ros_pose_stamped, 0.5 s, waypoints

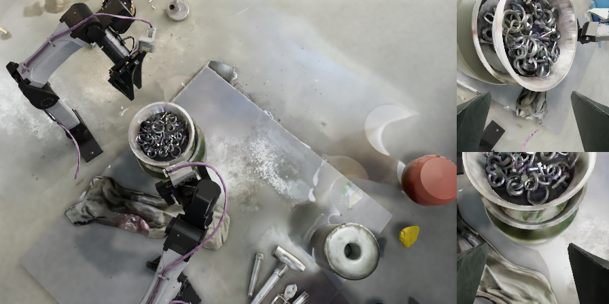R 232 -93 289, 14 86 -49, 99 -17 -1, 87. L 269 201 314, 14 -81 -56, -43 -56 70, 87. Camera 246 -290 1242, 14 18 -97, 81 -59 1
right_pose: {position: {x: 0.2317, y: -0.0929, z: 0.2885}, orientation: {x: -0.661, y: -0.554, z: -0.384, w: 0.329}}
right_gripper: {position: 0.0870}
left_pose: {position: {x: 0.2689, y: 0.2007, z: 0.3145}, orientation: {x: 0.868, y: -0.168, z: 0.164, w: 0.437}}
left_gripper: {position: 0.0870}

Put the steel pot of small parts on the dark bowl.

finished: true
